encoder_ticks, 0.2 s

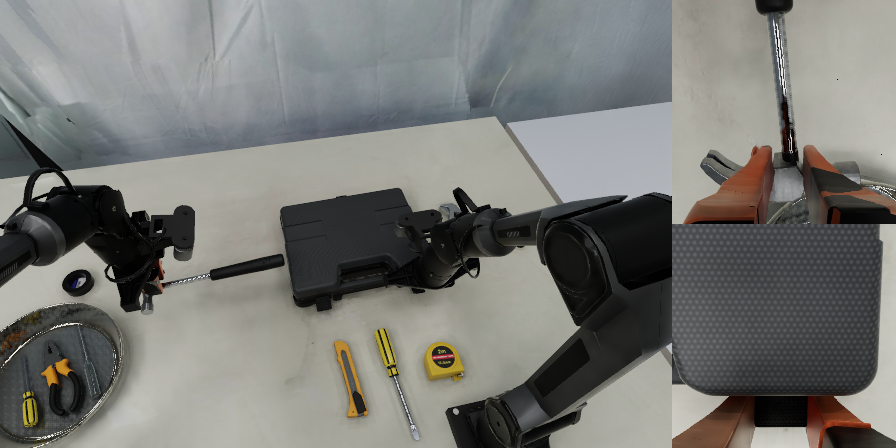R joints 6 94 -33 -6 20 12, 268 -266 30, 23 0 -97, 1 -100 0, 27. L joints -15 98 -64 -5 56 77, 309 180 124, 0 -5 -100, -100 3 0, 19. Camera -92 -15 717, 60 -15 -78, -21 -98 2
2117,3118,1675,1981,2273,2190,27,1876,3162,1320,1988,2683,2928,19

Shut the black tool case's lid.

2122,3118,1674,1987,2257,2179,23,1876,3162,1320,1988,2683,2928,0
